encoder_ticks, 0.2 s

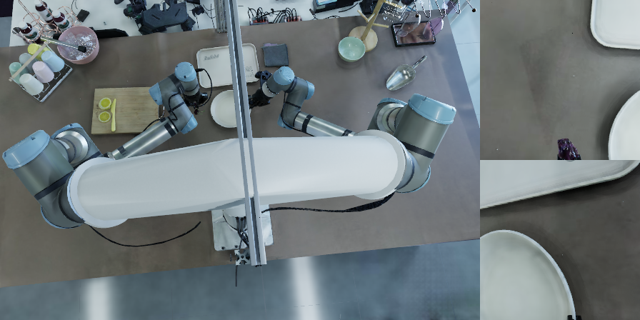R joints 39 -53 68 -39 126 76, 525 -106 36, 0 45 -89, -2 -89 -45, 5. L joints -41 -132 -87 -90 -118 -67, 523 152 109, -1 0 -100, 12 -99 0, 12. Camera -192 6 1647, 27 -2 -96, -10 -99 -1
2493,1444,2821,1605,3483,2914,5,1586,550,1062,1020,705,1287,12

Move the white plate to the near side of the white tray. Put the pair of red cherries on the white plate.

2493,1444,2821,1605,3483,2914,32,1586,550,1062,1020,705,1287,0
